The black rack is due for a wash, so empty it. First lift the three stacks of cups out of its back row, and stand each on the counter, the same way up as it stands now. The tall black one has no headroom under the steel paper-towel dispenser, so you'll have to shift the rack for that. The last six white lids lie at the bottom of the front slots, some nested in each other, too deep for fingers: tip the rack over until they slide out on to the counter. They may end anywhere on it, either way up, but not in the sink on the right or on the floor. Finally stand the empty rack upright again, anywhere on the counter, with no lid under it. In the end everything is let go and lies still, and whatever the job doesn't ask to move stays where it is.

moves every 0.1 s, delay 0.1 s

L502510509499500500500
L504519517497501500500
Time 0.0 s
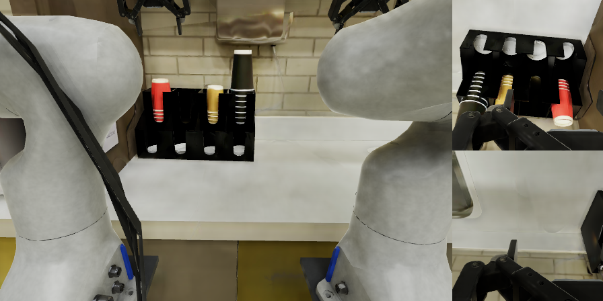C520 R574494414502588547400502502088e555450266 L463492419502588548400503500088e441446271

L508534531496501501490
L511546541494502501490
L513554548493502501485
L514558551492502501494
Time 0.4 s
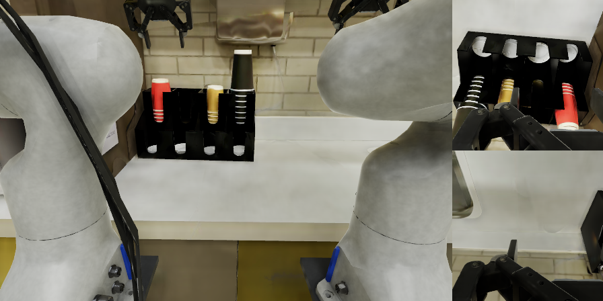C520 R574494414502588547400502502088e555450266 L465502428503590544400502501077e442438283

L514557554492502501489
L514555555492503501494
L514553556492503501489
L514553557492503502494
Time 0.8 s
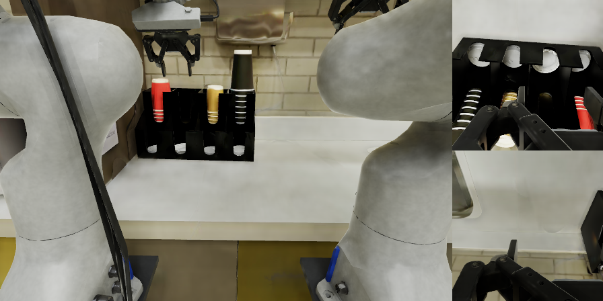C520 R574494414502588547400502502088e555450266 L469519441503593537400502503065e445426306

L513554557493503502489
L514554558493503502494
L514555557493502502488
L514554556493502501494
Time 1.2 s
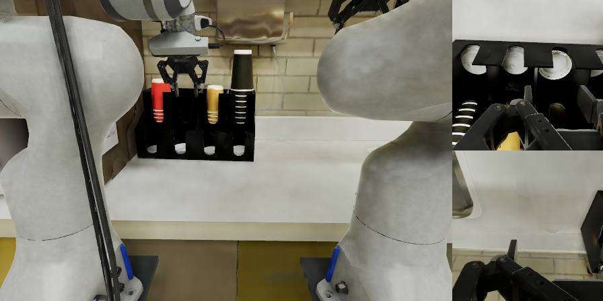C520 R574494414502588547400502502088e555450266 L472533453503595531400501506053e448422329

L513546549494501501492
L511538542496500501500
L508524529
L506511518
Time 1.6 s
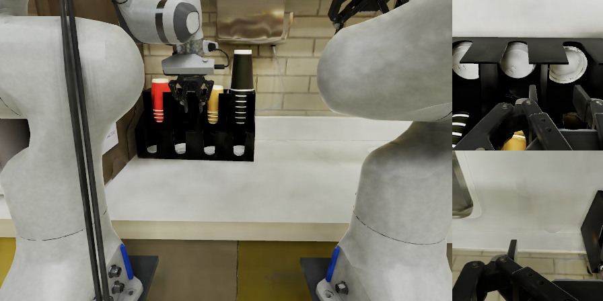C520 R574494414502588547400502502088e555450266 L476547466502597524400500508044e448425351

L503503509
L501498504
L500497502
L500498501
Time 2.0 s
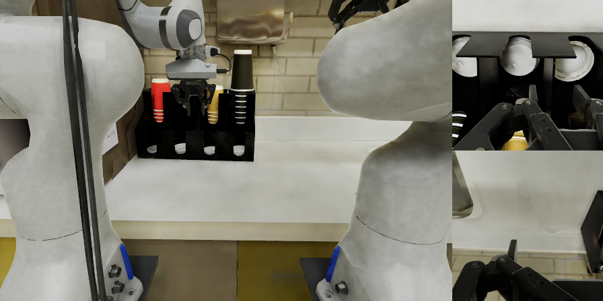C520 R574494414502588547400502502088e555450266 L476549469502597523400500508044e449426356

hold
hold
hold
hold
hold
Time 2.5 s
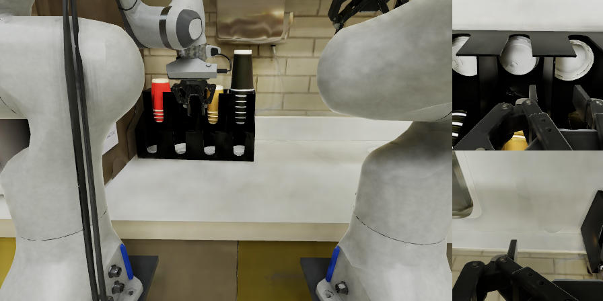C520 R574494414502588547400502502088e555450266 L477548469502597524400500507044e449426356

hold
hold
hold
hold
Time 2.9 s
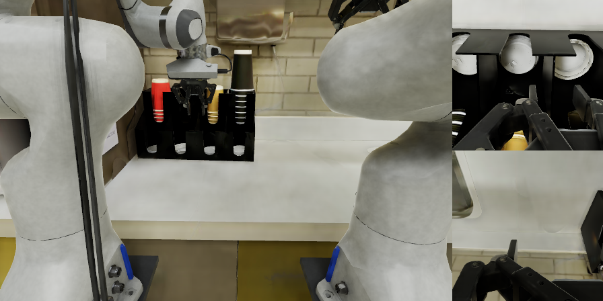C520 R574494414502588547400502502088e555450266 L476548469501597524400500507044e448427357

L499509501
L498519503
L497531506
L497540507
L497542508
L497540508
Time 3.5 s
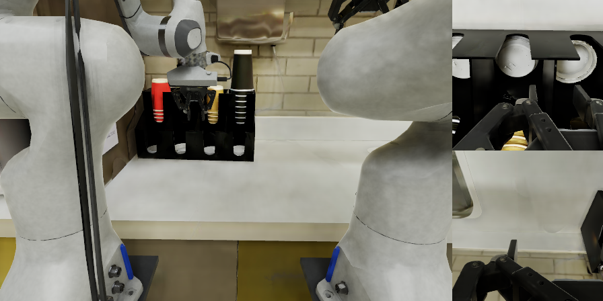C520 R574494414502588547400502502088e555450266 L476556470501597525400499507044e448429362

L498531508
L499524509
L500514508
L500508507
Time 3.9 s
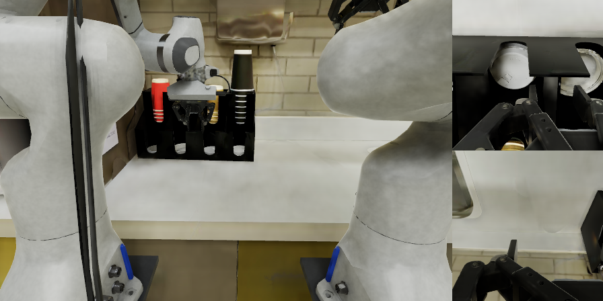C520 R574494414502588547400502502088e555450266 L475564471502597524400500507044e448431368

L500504505500500500460
L500502504500500500460
L500502503500500500460
L500503503499500500468
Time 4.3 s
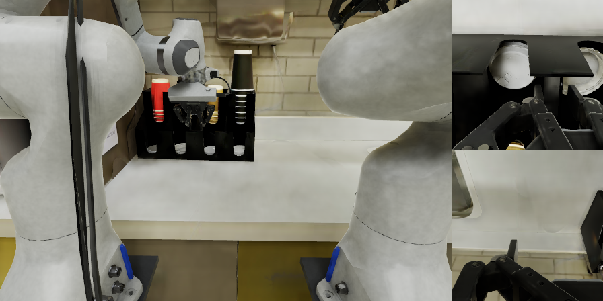C520 R574494414502588547400502502088e555450266 L476565472502597525400500507023e448432369

L500503503499500500478
L500504502499500500488
L499504502
L499504502
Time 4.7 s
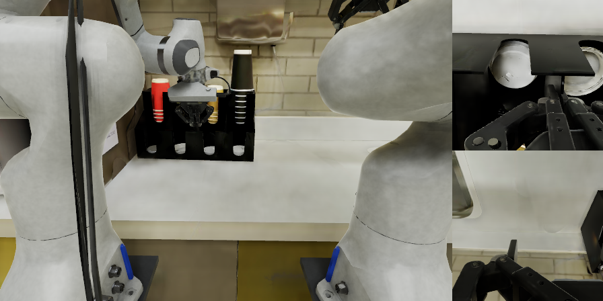C520 R574494414502588547400502502088e555450266 L476565472502597525400500507005e448432368

L502502497
L504500492
L510496482
L515493472
L522493458
L527493448
L523493451
L522492449500500501496
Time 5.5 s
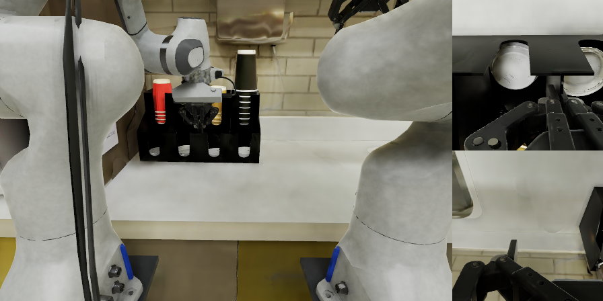C520 R574494414502588547400502502088e555450266 L481565465502597524400501506005e449430365

L520492448
L517492454501499501496
L518492452
L520492450501499501496
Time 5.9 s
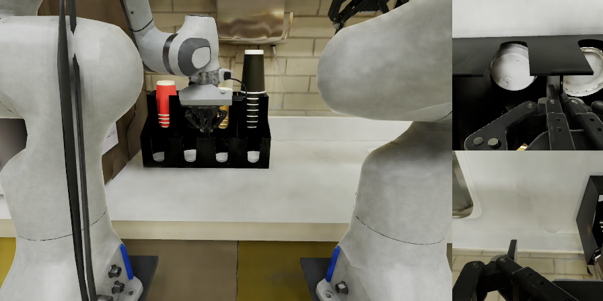C520 R574494414502588547400502502088e555450266 L487565452502597523400501506005e451427358

L517492456
L519492453501499501496
L520492451
L517492457
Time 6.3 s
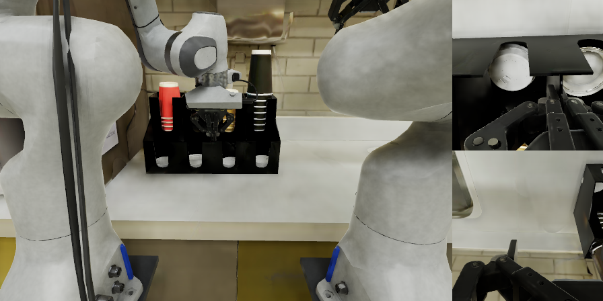C520 R574494414502588547400502502088e555450266 L492564443501597523400500504005e452426352

L519491454501499500496
L520491453
L516491460
L516491460
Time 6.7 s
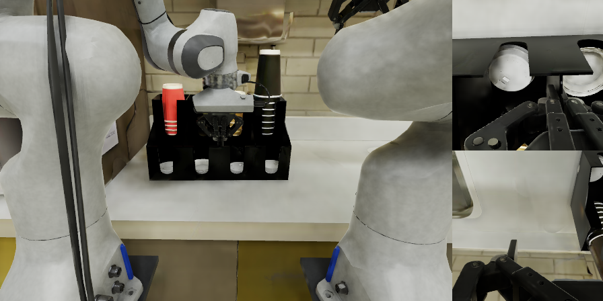C520 R574494414502588547400502502088e555450266 L498564430501597523400500504005e453424345

L515491462502499500496
L514491466
L512491470
L508491479
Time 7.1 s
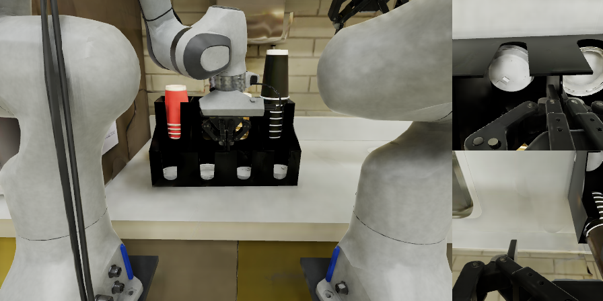C520 R574494414502588547400502502088e555450266 L502564422500597523400500503005e453423340

L505491486
L503491491501499500535
L502491494501499500535
L502491494501499500534
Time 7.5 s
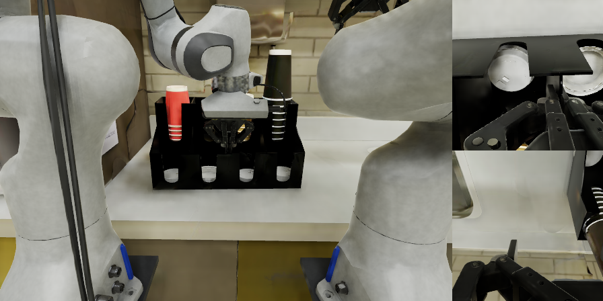C520 R574494414502588547400502502088e555450266 L503564420500597524400500503015e453423338

L501492494501499500524
L500479490500499500515
L499465486500499500507
L499466486
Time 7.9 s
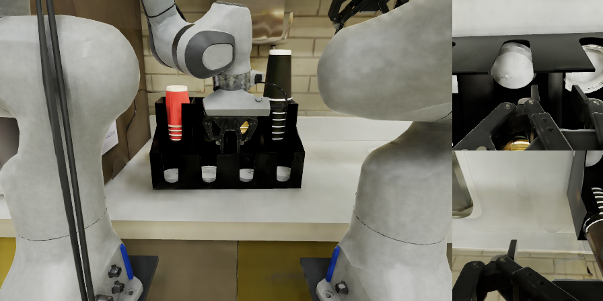C520 R574494414502588547400502502088e555450266 L504562419501597524400500501040e452423334

R491500506503499500500 L495457487501501500506
R482500513506498501500 L491453487500501500506
R476500518508497501500 L489452486499501500505
R467500523510496502500 L486449488499501500516
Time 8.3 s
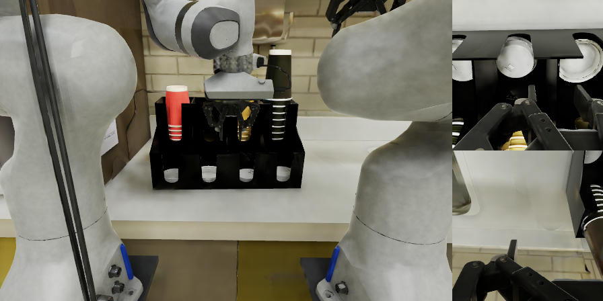C520 R573494416502587549400502500088e556450266 L503552418500597525400500501046e449422325

R462500526511496502500 L485447490499502499516
R459500529512496502500 L484446492499502499514
R467501523510497502500 L489457492498502498500
R468501524510497502500 L488460496499500498514
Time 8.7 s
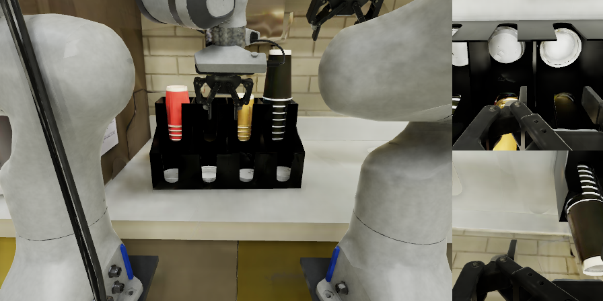C520 R561494424498581559400501495088e559448267 L497537419498596527400498499062e443424311

R467500525511497502500 L486461499500498498514
R462500528512496502500 L483459504501496499512
R468501523509497502500 L485465503500497499500
R471501521508497502500 L480468510503492500506
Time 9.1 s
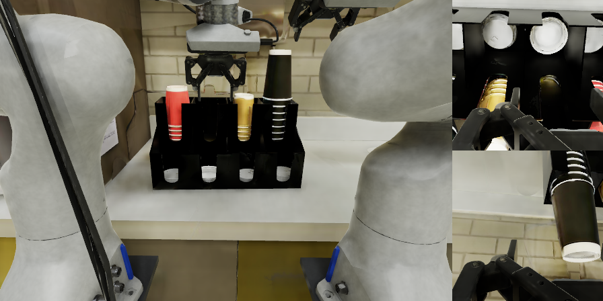C520 R552494431495574567400501491088e562445271 L492527421497596529400498494077e440426304

R473500521508497502500 L476471516505488501506
R477499518507498502500 L478477516505487502505
R484500512505499502500 L477481520507484503500
R491500507503500502500 L476485523508481504500
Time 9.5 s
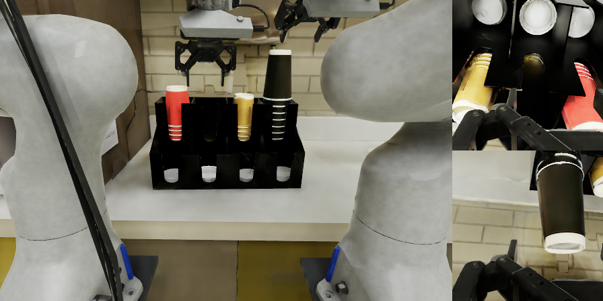C520 R546494436492570571401501488088e563441275 L486521426493594534401498483083e442427301

R496499504 L475488527510478504500
R497499502 L477490529511478504500
R497499501 L486493524508483502500
R497499501 L490496522507486501500
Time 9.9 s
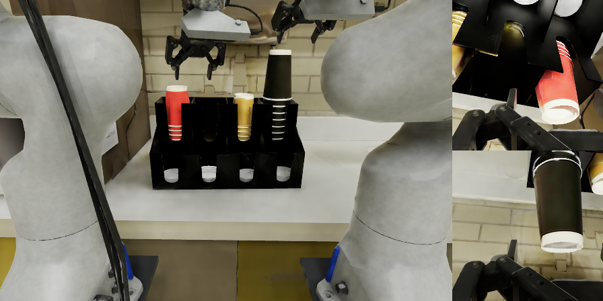C520 R545494437492569572401501488088e563440276 L477518434478589541408496460083e449427301

R497499501 L493497520506488501500
R497499501 L493497520506489501500
R498499501 L495497518505491500500
L498497515504493500500
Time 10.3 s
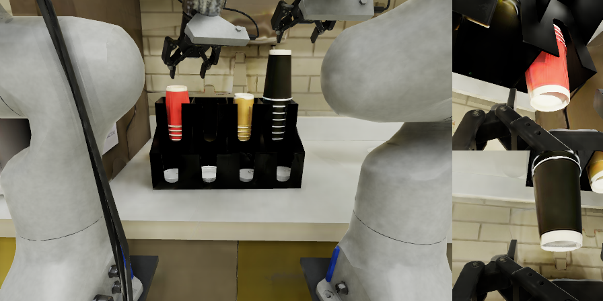C520 R544494437491568573401500488088e563440276 L473517438471585544414497449083e453427303

L499497513503494499500
L500497513503494499500
L500497513503495499500
L499497513503495500500
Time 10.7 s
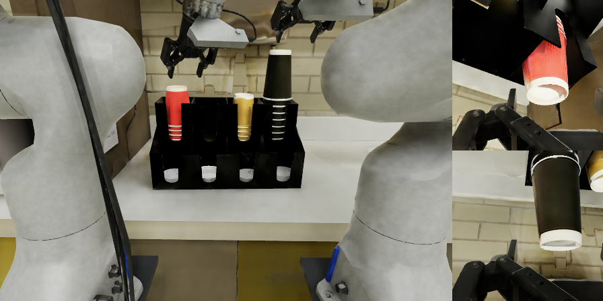C520 R544494437491568573401500488088e562440276 L471517441468584544417498444083e456427305

L500497511502496500500
L502497509501497499500
L504497507
L504497505
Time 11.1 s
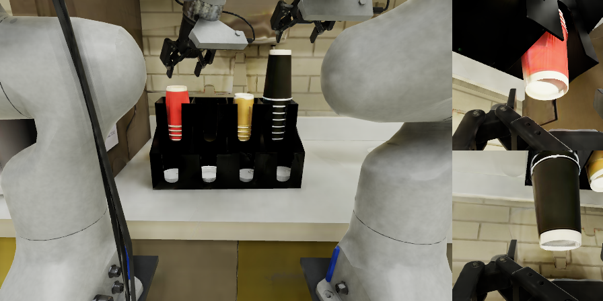C520 R544494437491568573401500488088e562440276 L470517443466583545420499440083e457426306

L504498504
L504498504
L504498504
L504498504
L505498504
L505498504
L504498503
L503498502
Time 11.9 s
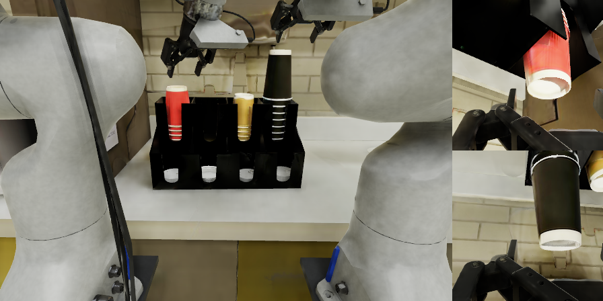C520 R544494437491568573401500488088e562440276 L470517443466583545420500440083e457426307

L503498502
L502498502
L502499502
L502499502
L502499502
L503499501
L503498501
L502499501
L502499501
L502499501
L502499501
L502499501
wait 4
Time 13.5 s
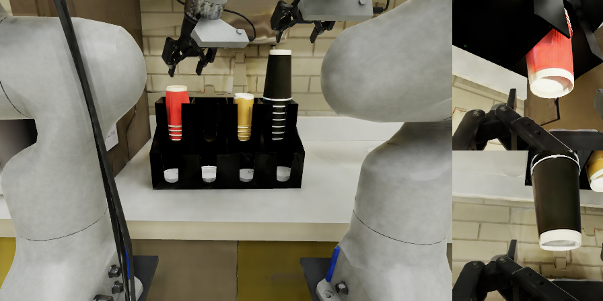C520 R544494437491568573401500488088e562440276 L471516444467583545420500440083e457426308

hold
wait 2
R493504508 L494510504
R485508516 L489519509
R484517525 L484528514
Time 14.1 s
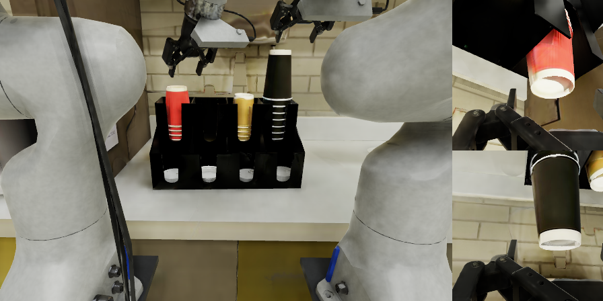C520 R543494438491567574401500488088e562438279 L470517444466583544420499440083e458426310

R487525532 L484535519
R492528536 L487535518
R494528538 L490533516
R495524535 L494526511
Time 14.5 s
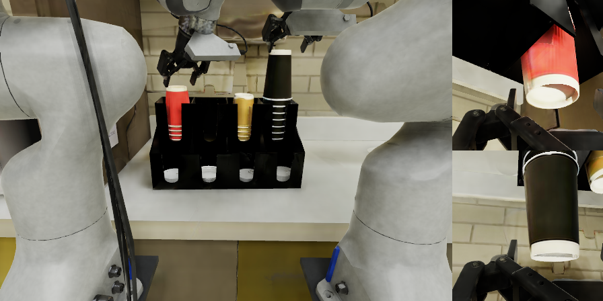C520 R540502445491567574401500488088e560431290 L465526450465583543421498439083e458424318

R495519531 L497519509
R496513525 L499511506
R496509520 L501505504
R497503514 L502501503503502500460
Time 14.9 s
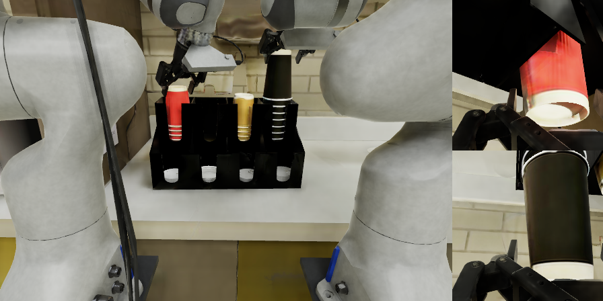C520 R539507451491568573401500488088e558426301 L464531451466584542421498439083e458423323

R498500509 L502500503503502500460
R498497506500500499460 L501500502502501500460
R499496505500500499460 L500500502502501499460
R499496504500500499460 L500501501502501499460
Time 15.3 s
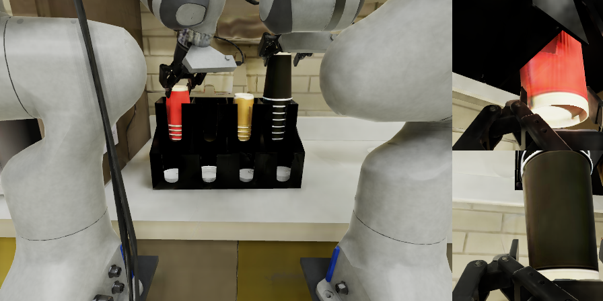C520 R539509453491568573401500488075e557425305 L464531452465583543420498439060e458423323

R499497504500500500460 L501501501502501499460
R499498503500500500460 L500493498502501499460
R499499503500500500460 L500486494
R500491500500500500460 L500471492
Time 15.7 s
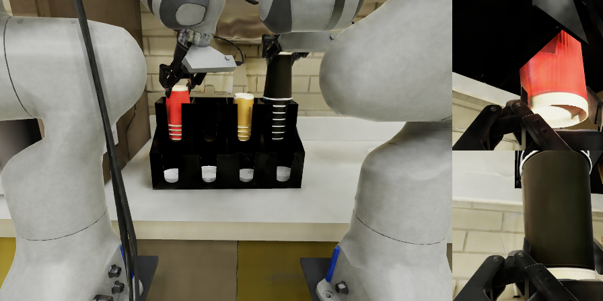C520 R539508453492568573401500488062e557425305 L464531452465583543421499439060e458424322

R500484496500500500460 L500457490
R500469494 L500442490
R500455491 L500433491
R500440492 L500430491
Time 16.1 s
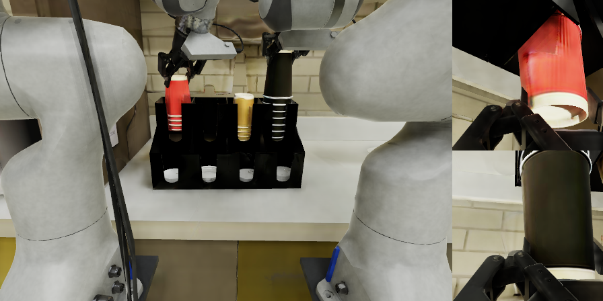C520 R539506453492568573401500489062e557426303 L464521451466583544421500439060e458424317

R500431492 L500430492
R501428493 L500438492
R501428494 L501445493
R501435495 L501465493
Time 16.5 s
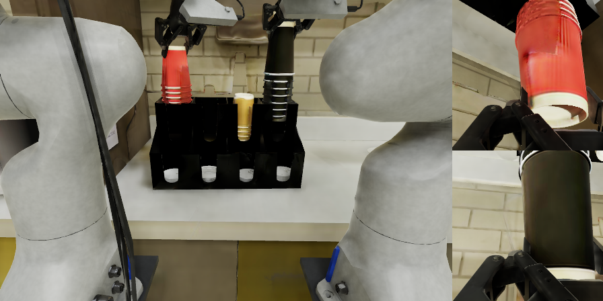C520 R539488453492567574401501489062e558429293 L464501451465582545421500438060e457426308

R501442495 L502481494498502499490
R501461496 L502494494498502498490
R501477496497498500490 L502499494498502498490
R502490496497498500490 L502500495498503498490
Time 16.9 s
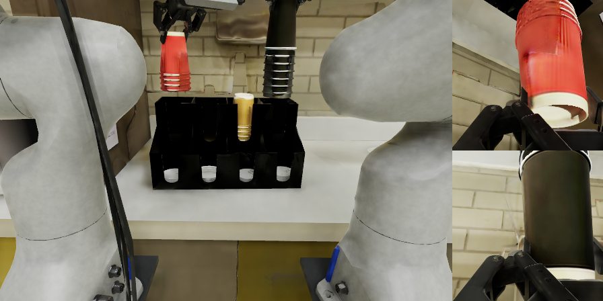C520 R539473452492566575401500490062e558431289 L463494450464582545421500438060e457426306

R502495496497498500490 L502500495498503498490
R501496497 L502500495498503498490
R501495497 L502500495499502498490
R500495497 L502500495499502498490
